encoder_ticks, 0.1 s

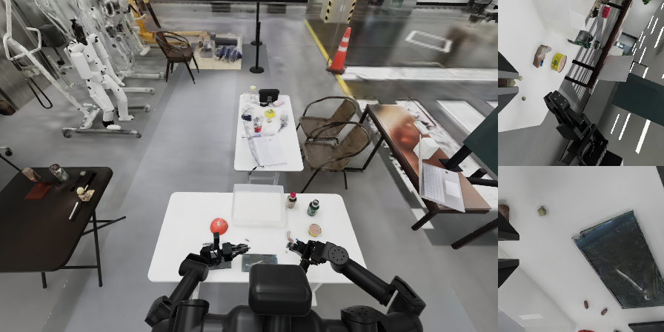R joints -29 -58 58 -108 51 -13 34, 427 -147 107, 44 47 -77, 26 75 61, 20. L joints -4 33 -28 -79 43 -1 -59, 406 93 114, 26 -97 -3, -89 -25 39, 8. Camera -51 77 1263, 68 1 -74, 4 -100 2
1722,1389,2704,817,2628,1902,2432,20,1997,2419,1726,1151,2537,2040,1378,8

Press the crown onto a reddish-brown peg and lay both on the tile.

1669,1409,2712,851,2548,1871,2634,21,1999,2456,1731,1262,2445,1851,1276,0
